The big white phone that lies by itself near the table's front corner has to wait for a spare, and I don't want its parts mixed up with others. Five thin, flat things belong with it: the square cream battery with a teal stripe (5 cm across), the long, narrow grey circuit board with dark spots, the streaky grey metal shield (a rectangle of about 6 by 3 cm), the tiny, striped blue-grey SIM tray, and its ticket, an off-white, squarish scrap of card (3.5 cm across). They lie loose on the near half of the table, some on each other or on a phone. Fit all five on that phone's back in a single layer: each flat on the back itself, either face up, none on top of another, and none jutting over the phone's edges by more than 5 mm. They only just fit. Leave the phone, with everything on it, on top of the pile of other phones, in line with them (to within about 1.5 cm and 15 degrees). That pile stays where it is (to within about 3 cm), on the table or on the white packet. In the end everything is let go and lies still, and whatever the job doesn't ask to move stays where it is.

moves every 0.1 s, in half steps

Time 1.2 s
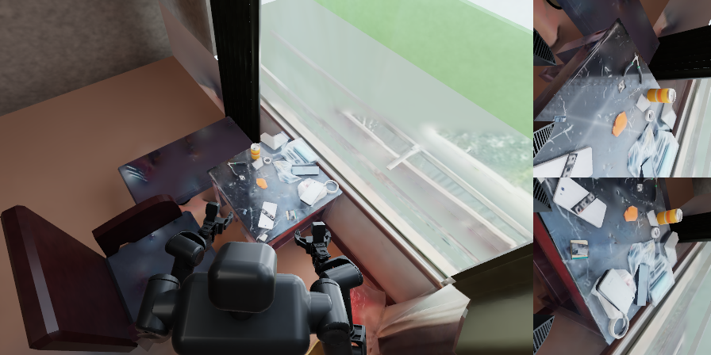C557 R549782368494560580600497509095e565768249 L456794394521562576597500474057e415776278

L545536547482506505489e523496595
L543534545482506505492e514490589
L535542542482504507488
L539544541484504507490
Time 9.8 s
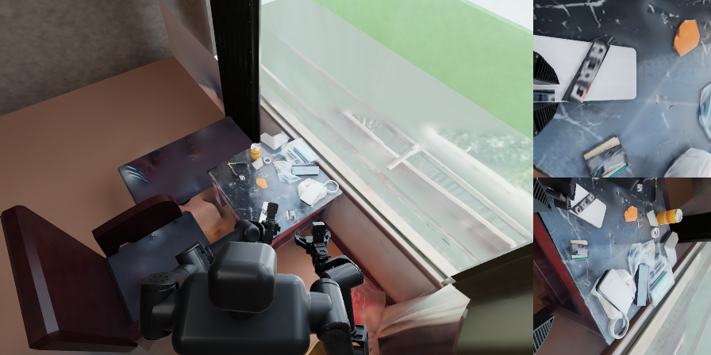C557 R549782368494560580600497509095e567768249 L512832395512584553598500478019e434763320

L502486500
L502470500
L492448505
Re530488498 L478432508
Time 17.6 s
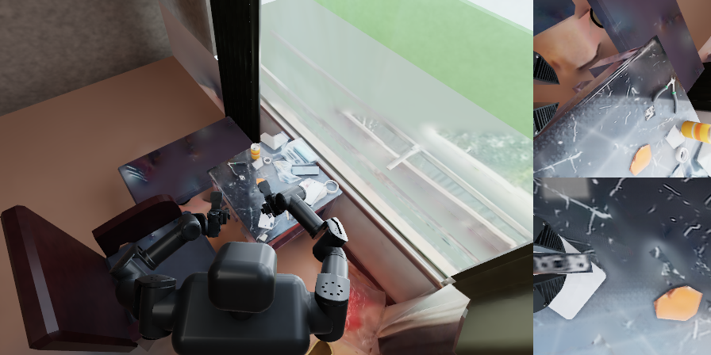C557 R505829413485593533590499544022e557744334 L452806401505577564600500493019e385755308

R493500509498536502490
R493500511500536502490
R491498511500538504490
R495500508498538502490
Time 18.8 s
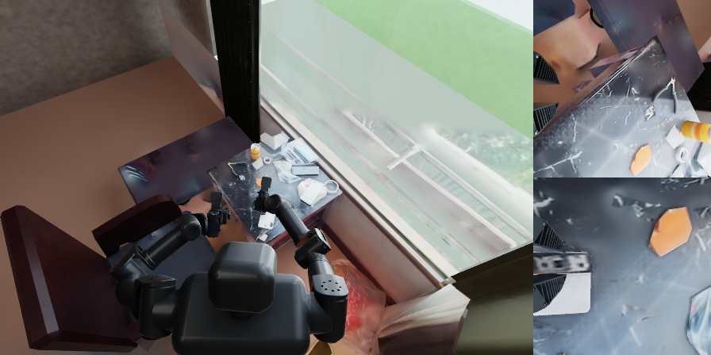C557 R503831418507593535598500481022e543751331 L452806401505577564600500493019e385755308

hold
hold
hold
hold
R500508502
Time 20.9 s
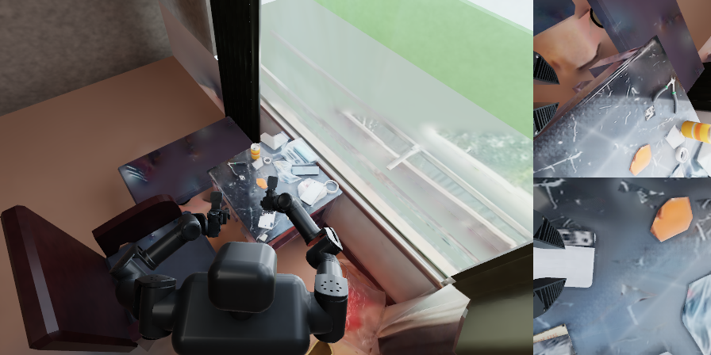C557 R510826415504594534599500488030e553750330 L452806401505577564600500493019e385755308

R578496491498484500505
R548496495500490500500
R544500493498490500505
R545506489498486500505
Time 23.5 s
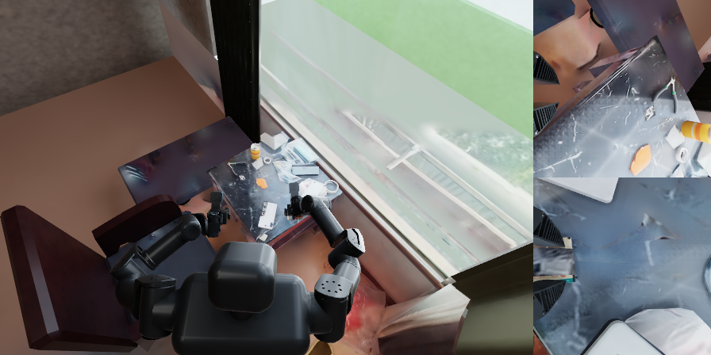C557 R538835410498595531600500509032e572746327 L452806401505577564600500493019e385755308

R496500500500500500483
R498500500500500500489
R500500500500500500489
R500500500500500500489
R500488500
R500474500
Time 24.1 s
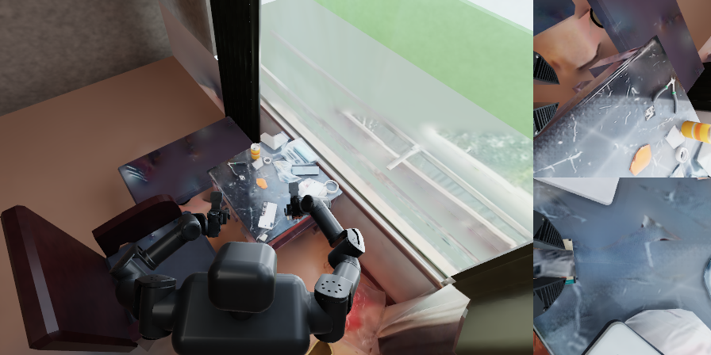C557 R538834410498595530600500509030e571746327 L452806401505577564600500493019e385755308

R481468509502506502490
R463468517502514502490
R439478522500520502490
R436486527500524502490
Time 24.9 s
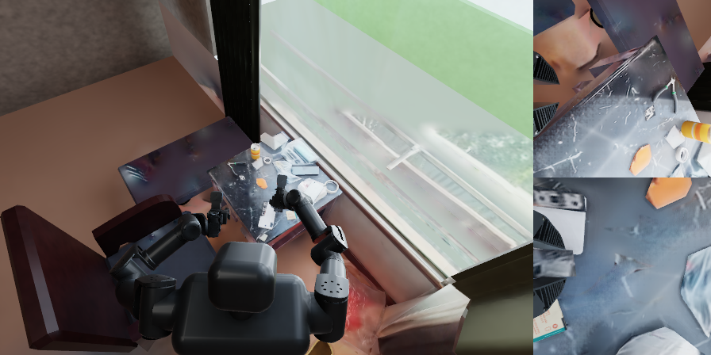C557 R520828417504595531599500486030e556747332 L452806401505577564600500493019e385755308

R473498514500510500490
R481496511500510500490
R485502509500508500490
R490508507
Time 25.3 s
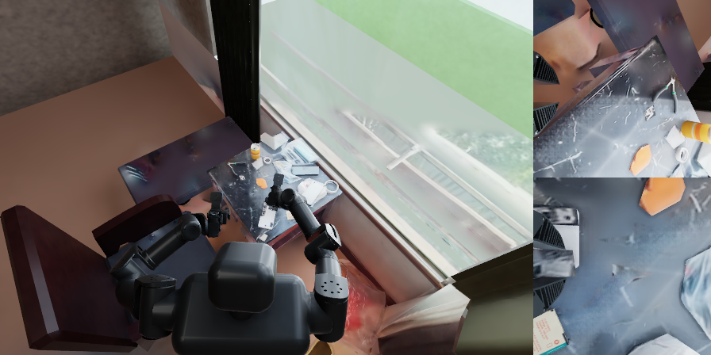C557 R516829419506595530598500480030e551747333 L452806401505577564600500493019e385755308

R492508507
R492508507502504500490
R490506507
R490508503500504500490e493490509
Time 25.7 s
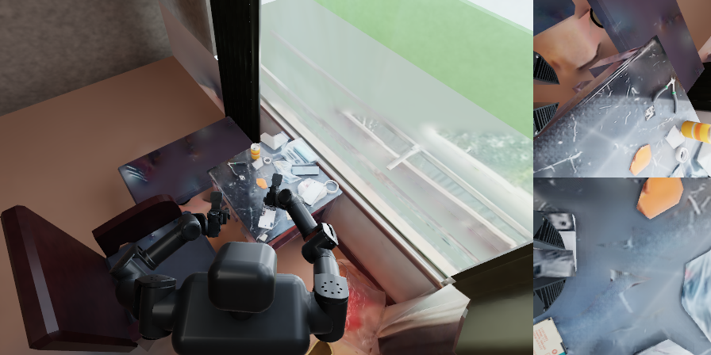C557 R514831420506595530597501478030e549746334 L452806401505577564600500493019e385755308

R496506502e499488510
R504500504
R506500504
hold
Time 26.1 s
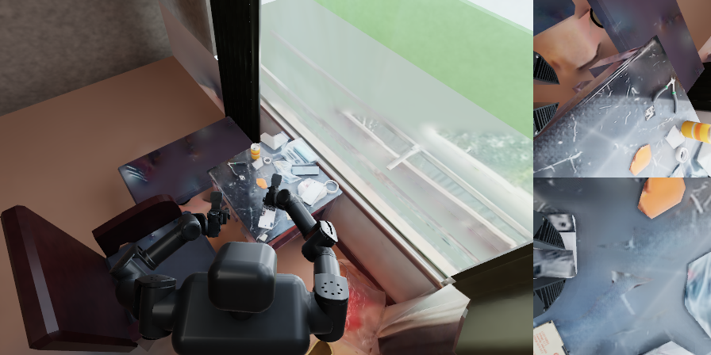C557 R514831420507595530597500477030e548745335 L452806401505577564600500493019e385755308

hold
hold
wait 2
R498508500
R498516498
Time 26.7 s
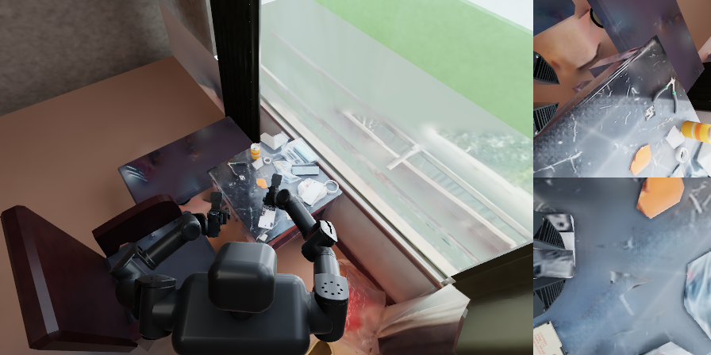C557 R514832420507595530597500477030e548745335 L452806401505577564600500493019e385755308

R500514496
R502506498
R500502498500502500514
R500502498500502500508
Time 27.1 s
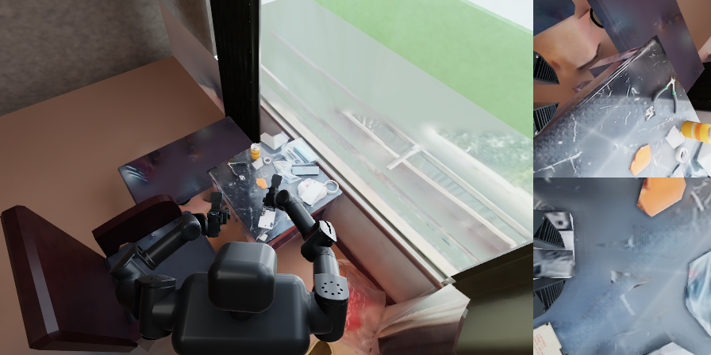C557 R514833420507595531597500476034e548745335 L452806401505577564600500493019e385755308

R498502498500500500505
hold
hold
hold
R500486498
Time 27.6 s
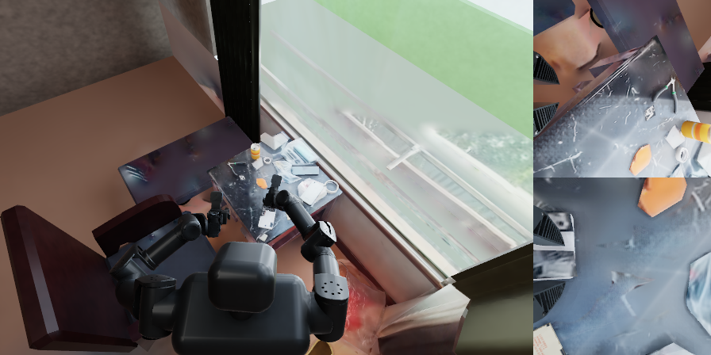C557 R514833420507595530597500477037e548745335 L452806401505577564600500493019e385755308

R500470500
R520470493498490500505
R539478483494480500505
R563492478492474501512
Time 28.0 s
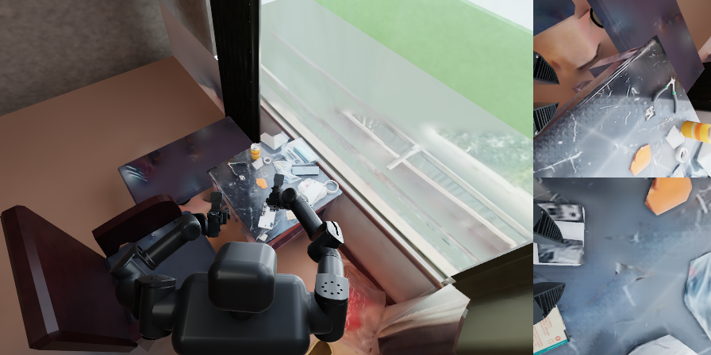C557 R518829418505596528599499484040e554745334 L452806401505577564600500493019e385755308

R565498477494470500510
R549500485496480498507
R541504487496482498511
R535506485496480500509
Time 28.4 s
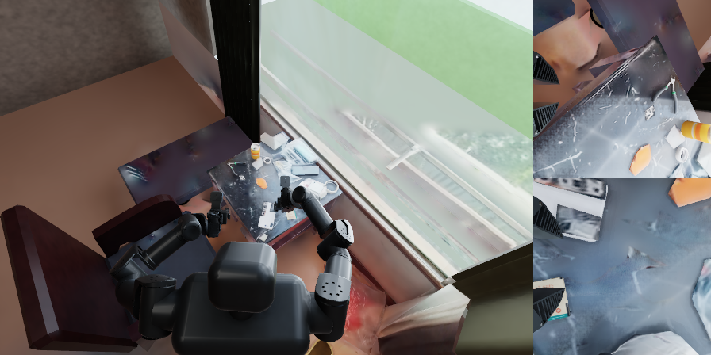C557 R528830413499597524600500503053e563742334 L452806401505577564600500493019e385755308

R547506487496484498507
R533504488498486498500
R518500495500492498500
R514506497498494500505
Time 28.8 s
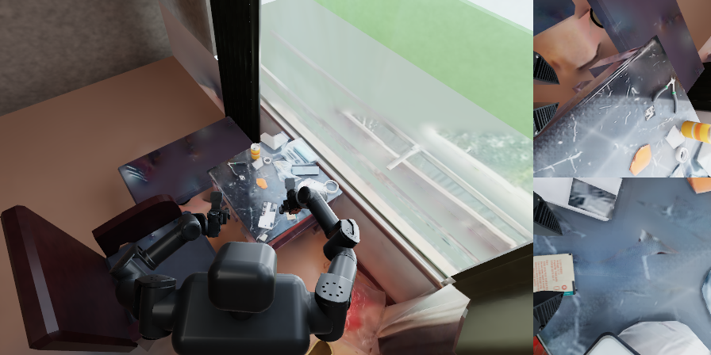C557 R534831411498597522599500511058e567740334 L452806401505577564600500493019e385755308

R512508497498492500505
R518508497500494498500
R514508497500496498500
R512508497498496500500
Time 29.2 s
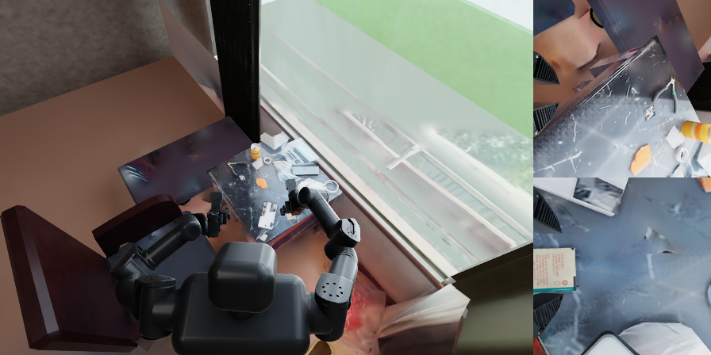C557 R536833410497598522599500514062e568740334 L452806401505577564600500493019e385755308

R512508497
R514506499500496498500
R512506497
R506502500
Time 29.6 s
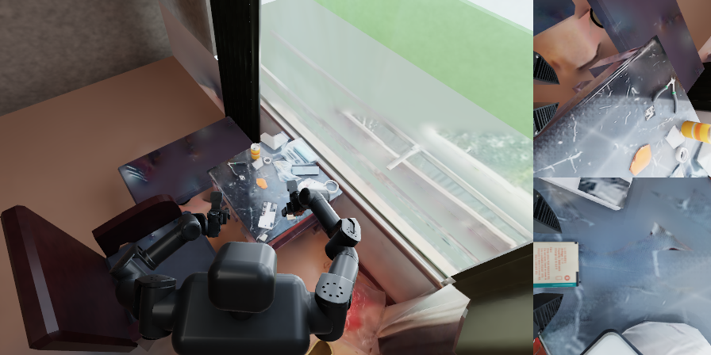C557 R537834409497598521599500517062e568739334 L452806401505577564600500493019e385755308

hold
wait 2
R502510502500498500500
R502522502
R502516500
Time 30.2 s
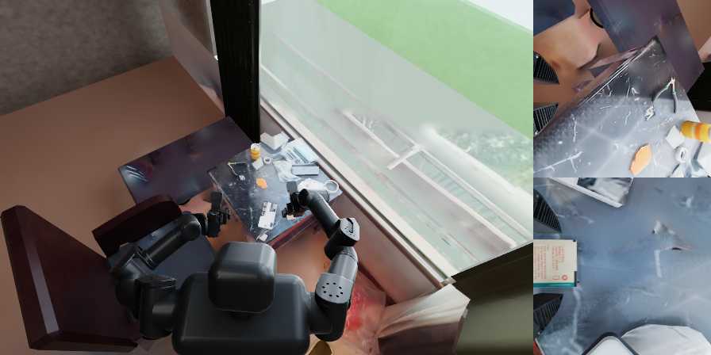C557 R538837409496598521598500518062e567739334 L452806401505577564600500493019e385755308

R500504500
R500500500500500500477
R500500500500500500477
R500500500500500500481
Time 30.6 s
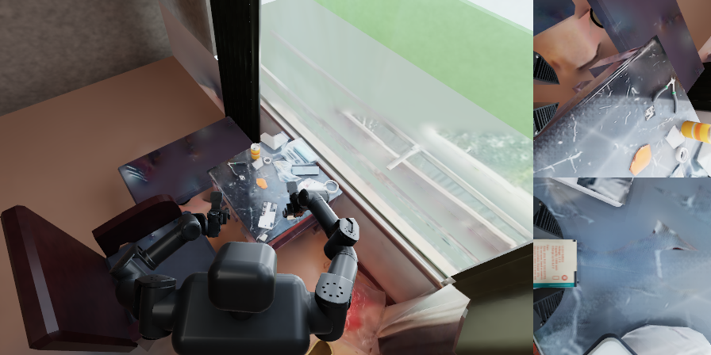C557 R538837409496598521598500518051e567739334 L452806401505577564600500493019e385755308

R500500500500500500489
R500500500500500500489
R500500500500500500489
R500488500
R500474500
R480464495500506502490
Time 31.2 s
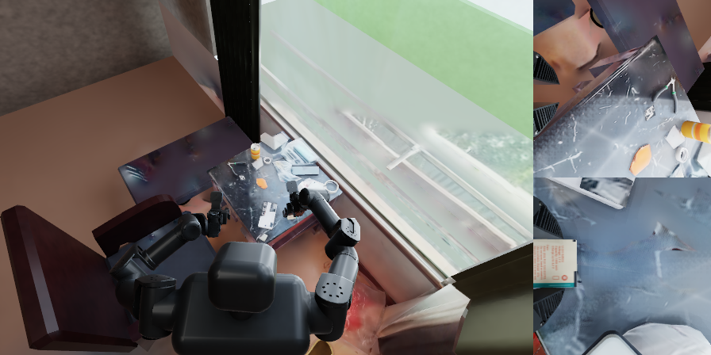C557 R538835409497598520598500518051e568739334 L452806401505577564600500493019e385755308

R459460491500512502490
R438474480500516502490
R430484475500518502490
R432490477500516502490
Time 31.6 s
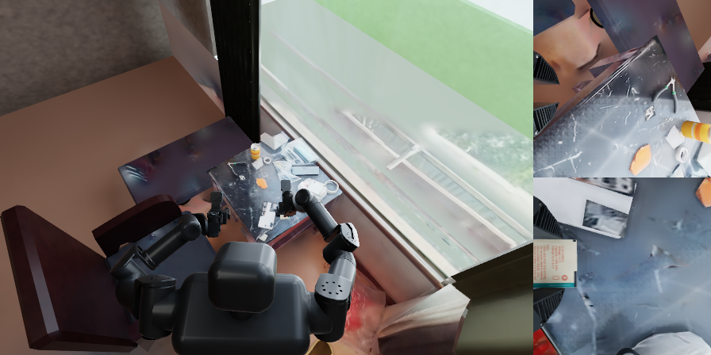C557 R528829406500598521600499506051e567744331 L452806401505577564600500493019e385755308

R434492479500516502490
R430494477500518502490
R432498475500516504490
R438500478500516502490
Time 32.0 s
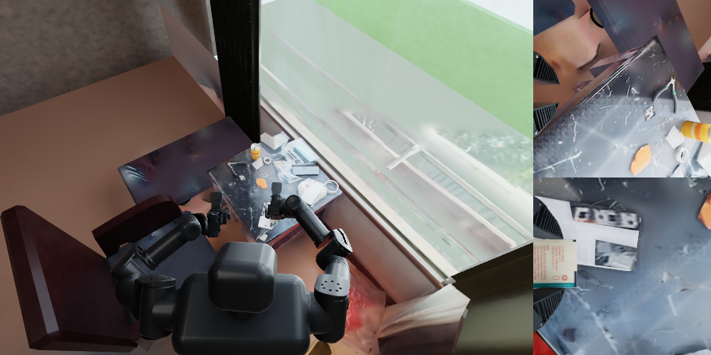C557 R515828402502598521600499494051e562750328 L452806401505577564600500493019e385755308

R447502482498514502490
R449504484498510502490
R465502486500510500490
R473502490500508502490
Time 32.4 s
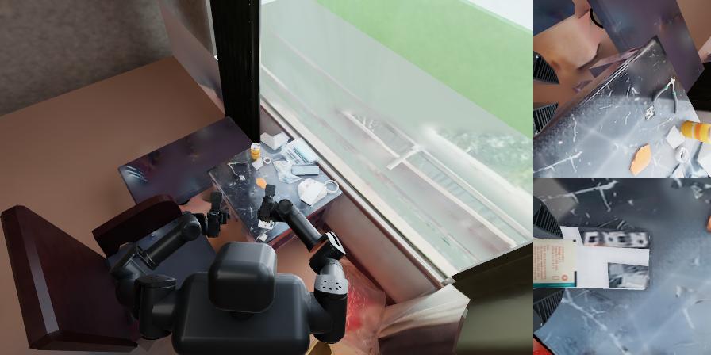C557 R507828399504598520599499485051e556754326 L452806401505577564600500493019e385755308

R479506493
R488510497500504500490
R490512497e503492508
R490512495e507490508
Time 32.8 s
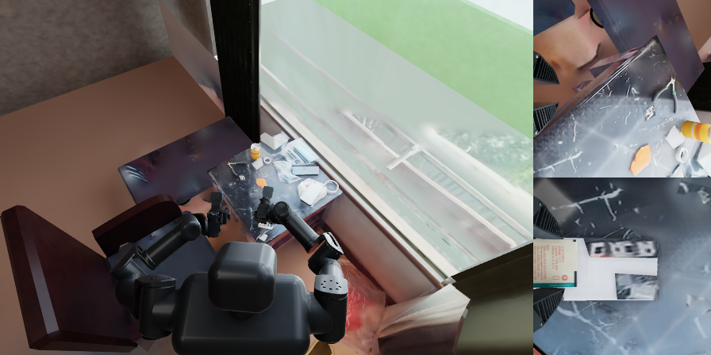C557 R503830397503598520598501481051e555755326 L452806401505577564600500493019e385755308

R496508498502502498490
R494508498
R490510497500502500490
R492506497
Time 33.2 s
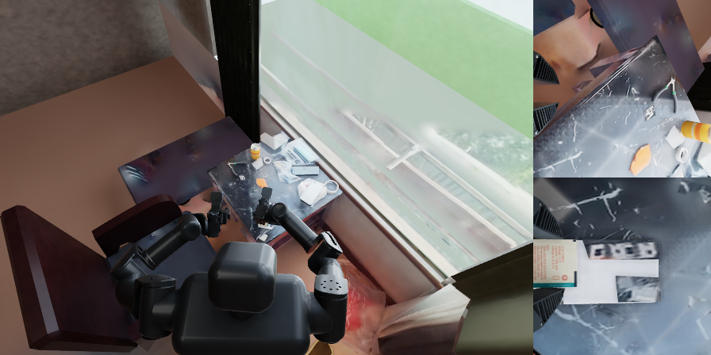C557 R502832397504598521598500480051e554754326 L452806401505577564600500493019e385755308

R498504498e504494506
Re506492506
R504498502
hold
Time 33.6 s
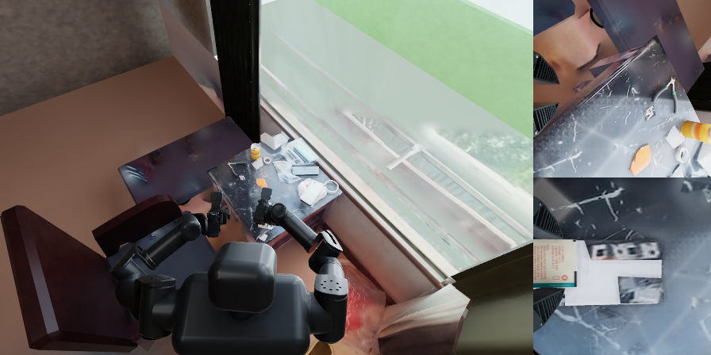C557 R501832397504598520598500480051e555754327 L452806401505577564600500493019e385755308

hold
hold
hold
R500508500
R500518498
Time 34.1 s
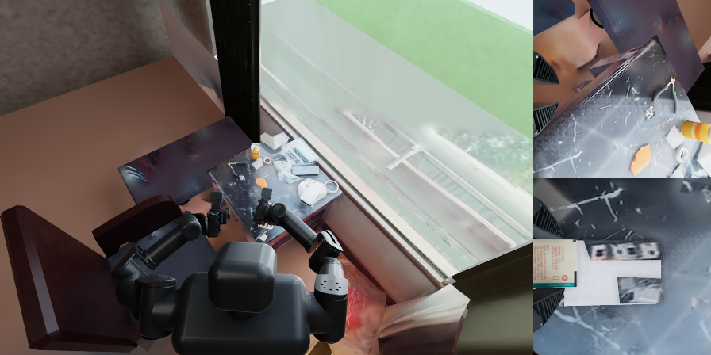C557 R501833397504598521598500480051e555754327 L452806401505577564600500493019e385755308

R502514498
R500506498
R498502498500500500514
R498502498500500500508
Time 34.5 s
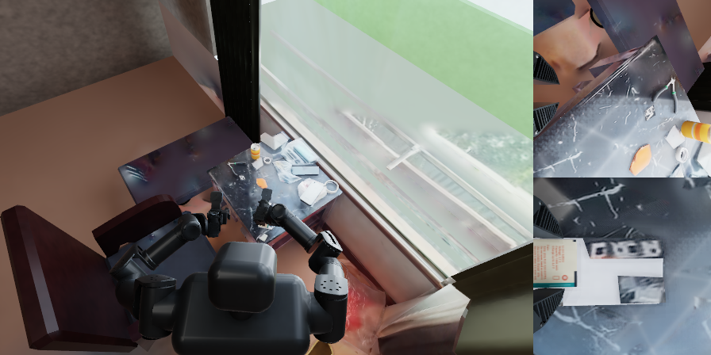C557 R502834397504598521598500480055e555754327 L452806401505577564600500493019e385755308

R498502498500500500505
hold
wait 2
R500484500
R500470500
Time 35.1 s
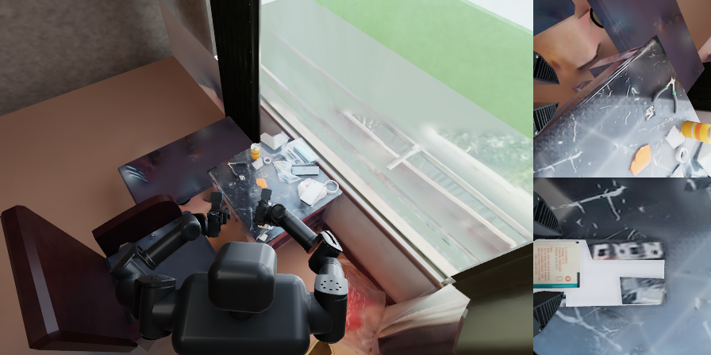C557 R501833396505598520598500480058e555754326 L452806401505577564600500493019e385755308

R501468488500510500500
R500476474500518500500e525508484
R495490452500526502493e526518472
R500498446500528500493
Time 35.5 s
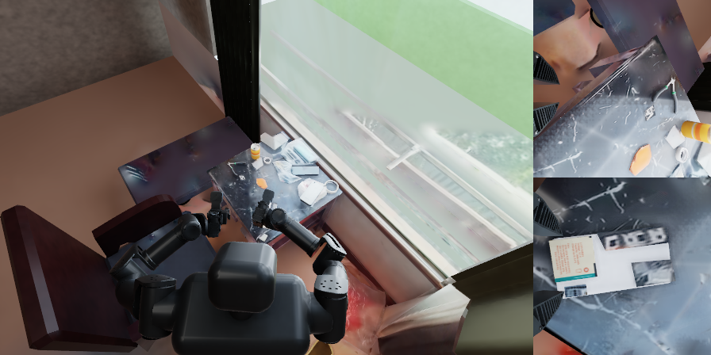C557 R501828390508598520594500465055e559756323 L452806401505577564600500493019e385755308

R495504458498516502494
R498506468500514502494
R502504474502520500495
R500508466498518500500e511504491
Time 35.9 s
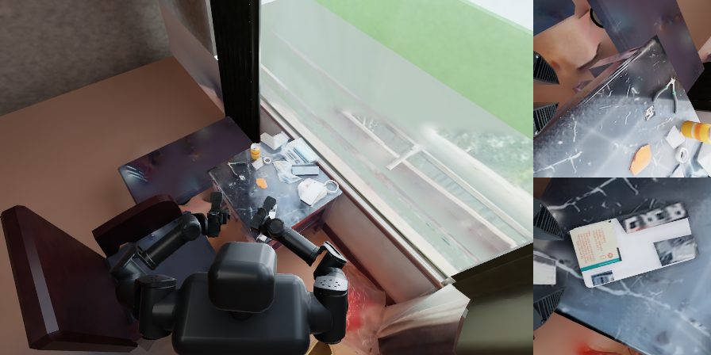C557 R501830383510598518588500453048e560760317 L452806401505577564600500493019e385755308

R498504474498512500500e512496501
R503504488502506498500
R499508490502506500500
R501512488500506500500
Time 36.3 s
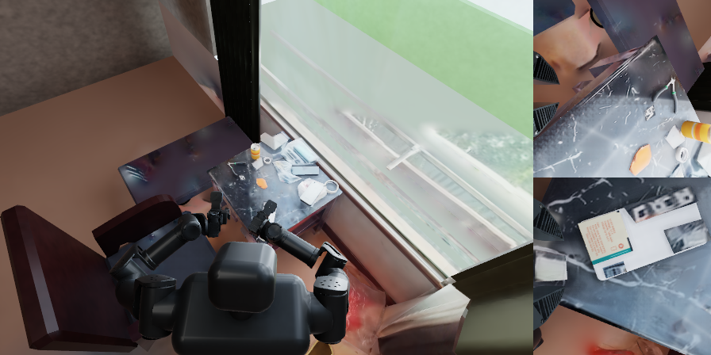C557 R501831380511598518585500448048e561760317 L452806401505577564600500493019e385755308

R499512488498506500500e507492508
R499510490e509488513
R504506496502504498500
R502504498
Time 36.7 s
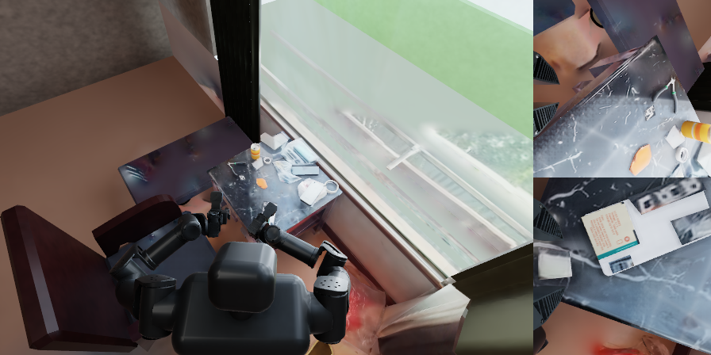C557 R501833378512598518583500445048e562760317 L452806401505577564600500493019e385755308

hold
Re505492508
Re507492508
R504498504
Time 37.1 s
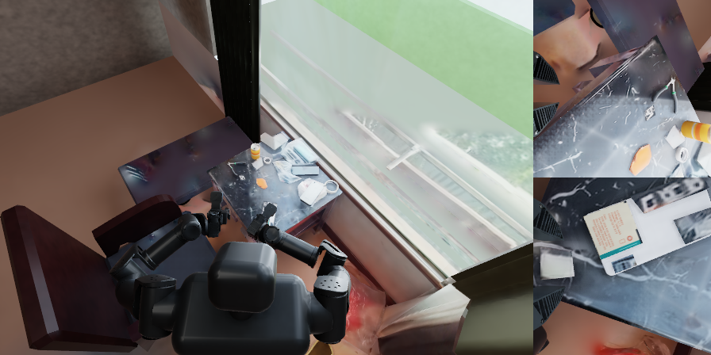C557 R501833378512598517583500445048e562759318 L452806401505577564600500493019e385755308

hold
hold
hold
hold
hold
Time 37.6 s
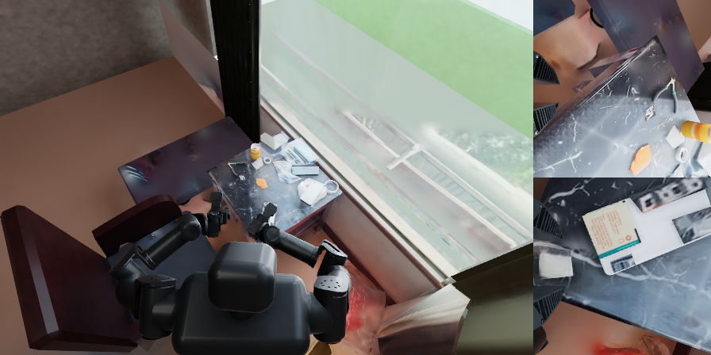C557 R501833378512598518583500445048e562759318 L452806401505577564600500493019e385755308

R500512500
R500526500500502500500
R502520498
R500508496
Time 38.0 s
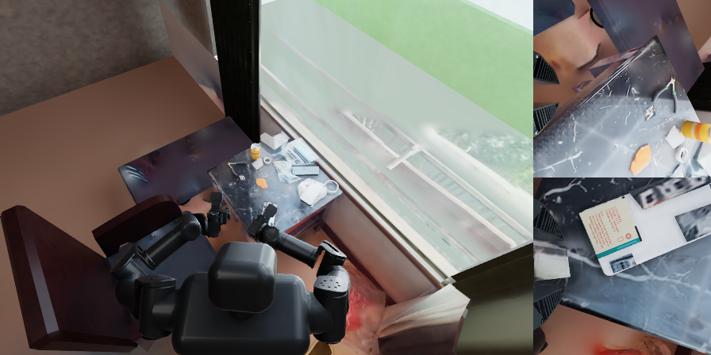C557 R501836378512598518583500444048e561759318 L452806401505577564600500493019e385755308

R500502498500500500473
R500502498500500500473
R500502498500500500479
R500502498500500500488
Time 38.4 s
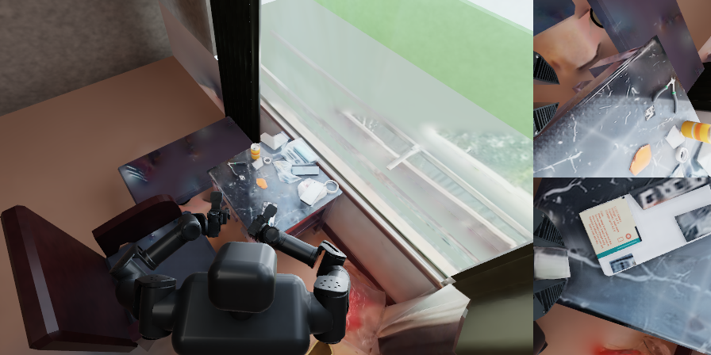C557 R501836378512598518583500444034e561759318 L452806401505577564600500493019e385755308

R500502498498500500488
R500502498498500500488
R500488498
R500476498
R506466526502492500490e518470529
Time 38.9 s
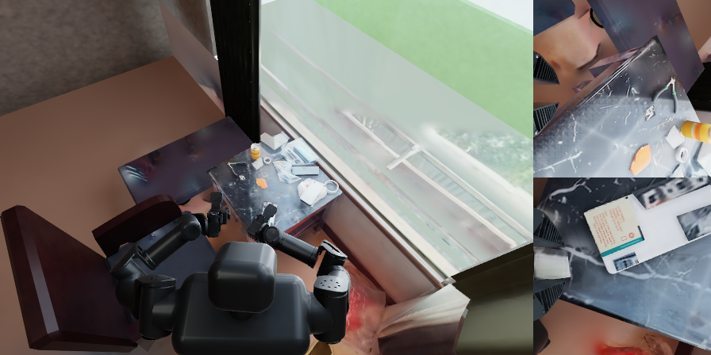C557 R501834378511598516584499445034e562758319 L452806401505577564600500493019e385755308

R516462553502484502490e523454544
R525466574504478500490
R527478574502476498490
R527484568500478498490
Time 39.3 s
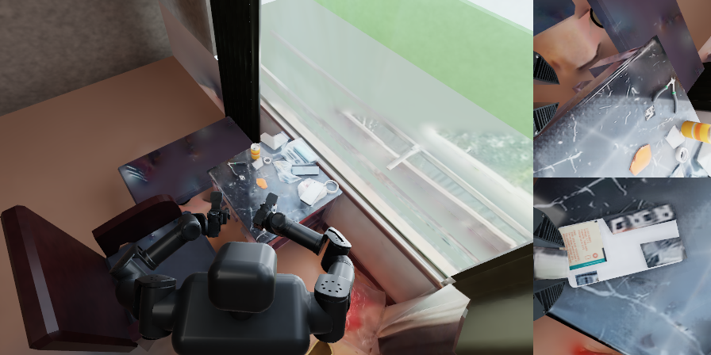C557 R504829388508598519591500458034e565751326 L452806401505577564600500493019e385755308

R527488568502480498490
R522494561502482500490
R517496549500484500490
R515496541500488498490
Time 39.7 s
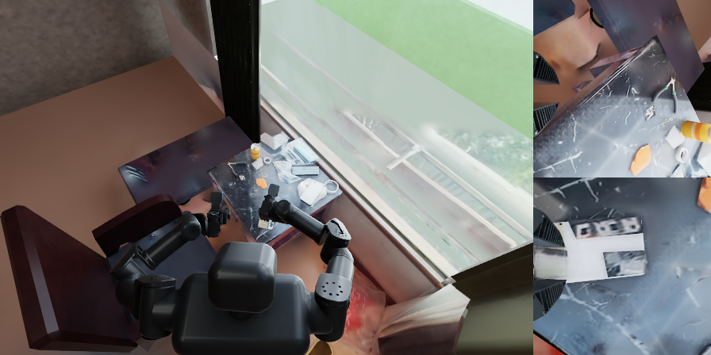C557 R508829400506598520596500471034e563744333 L452806401505577564600500493019e385755308

R510496531500492498490
R508502524500494500490
R505506518500494500490
R505506516
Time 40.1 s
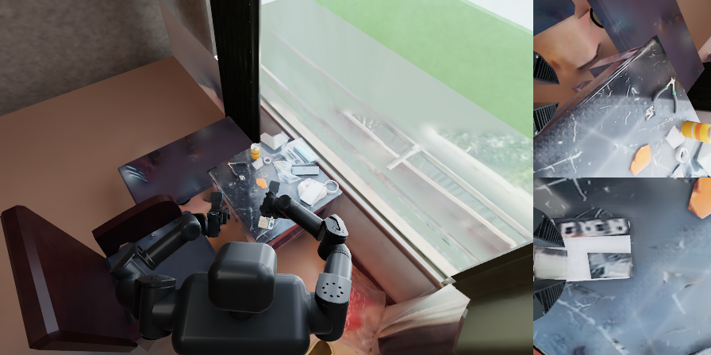C557 R510829404505598520597500475034e561742335 L452806401505577564600500493019e385755308

R503504514502496500490
R505504514
R505506512500496500490
R503506512
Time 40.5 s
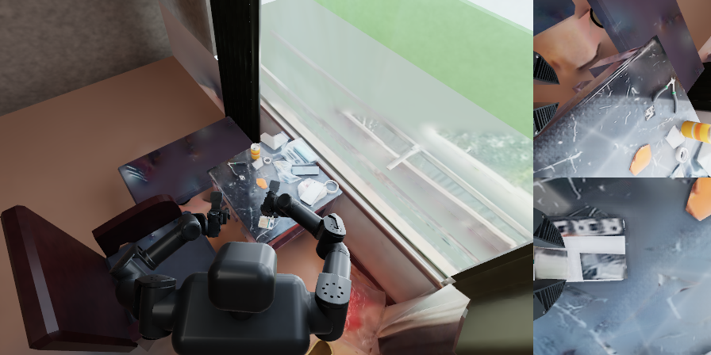C557 R510831406504598520598500478033e559741336 L452806401505577564600500493019e385755308

R503502510
R502498506500498498495
R500496504
R500500500
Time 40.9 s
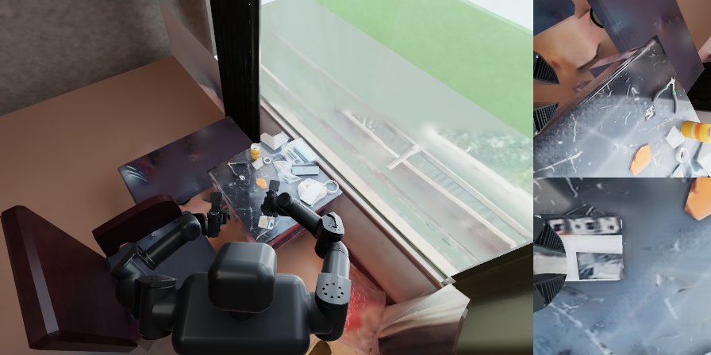C557 R511832407505598520598500479022e558741337 L452806401505577564600500493019e385755308

R500500500
hold
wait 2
R502498502500496500524
R504498502500490500524
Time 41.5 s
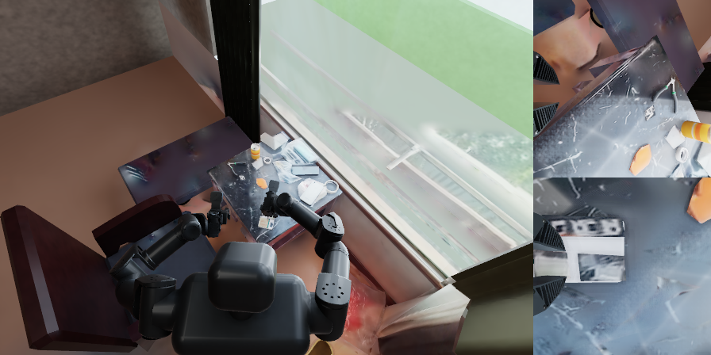C557 R510832407504598520598500481032e558740337 L452806401505577564600500493019e385755308

R504496504500494500518
R504498504500498500507
hold
hold
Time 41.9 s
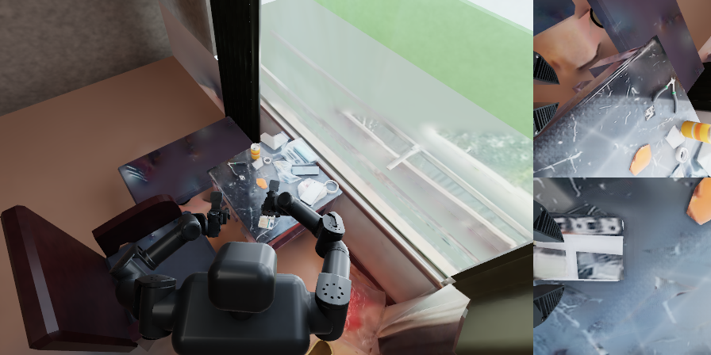C557 R511832407504598520599500483045e558740337 L452806401505577564600500493019e385755308

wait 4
R500504500
R500510500
R498512500
R498506498
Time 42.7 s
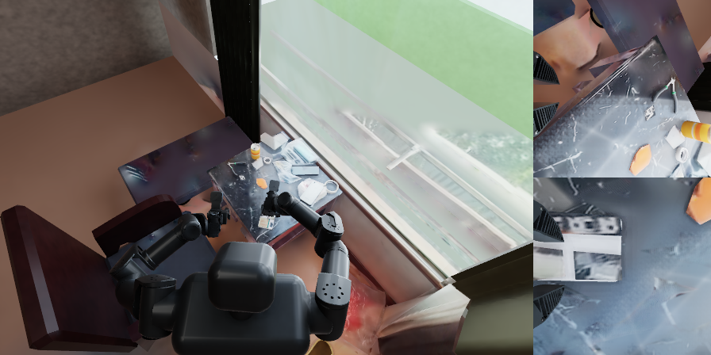C557 R511833408504598520599500483045e557740337 L452806401505577564600500493019e385755308

hold
R500502498500500500476
R500502498500500500476
R500502498500500500481
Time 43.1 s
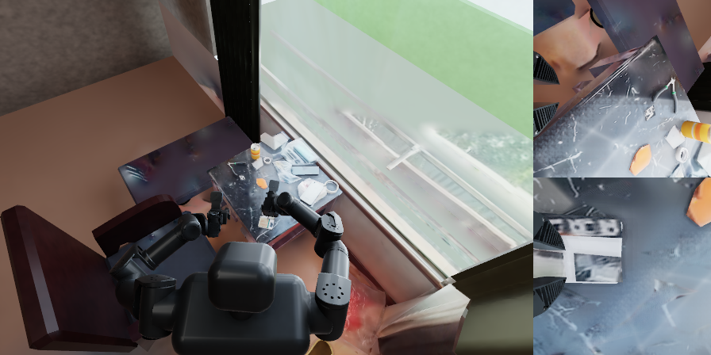C557 R511833408503598520599500483026e557740337 L452806401505577564600500493019e385755308

R502502498500500500492
R502504498
R502504498
R502502498
hold
R500502502500504500500
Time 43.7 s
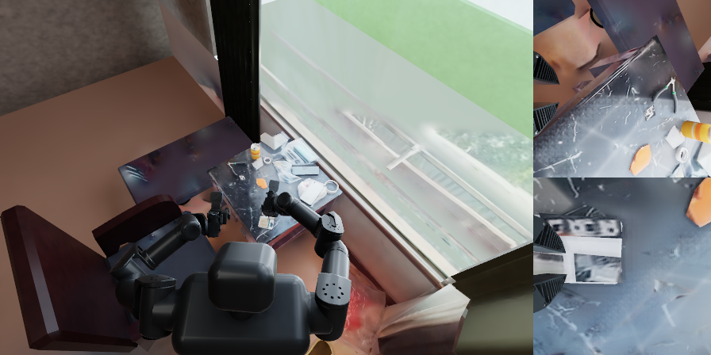C557 R511833408503598521599500483022e557740337 L452806401505577564600500493019e385755308

R499500508500510500500
R499500508498508500500
R496496504
R496496502
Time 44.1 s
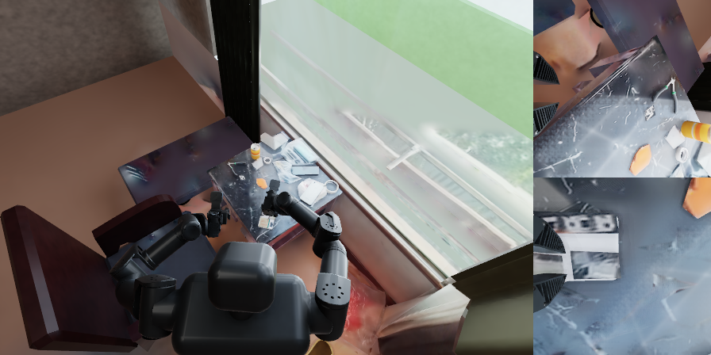C557 R511833408505598519598499479022e555740337 L452806401505577564600500493019e385755308

R496496502
R496496502
R496496502
R496496502
R496498502
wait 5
R492500505
R485500509
R488500507
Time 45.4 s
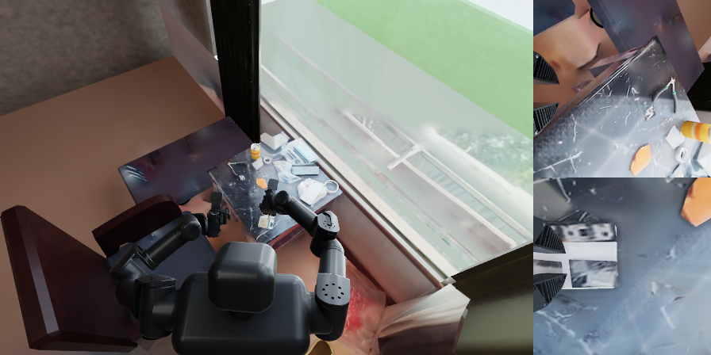C557 R508833409504598519598500479021e553740338 L452806401505577564600500493019e385755308

hold
R504486502
R504470502
R498474502512500497540
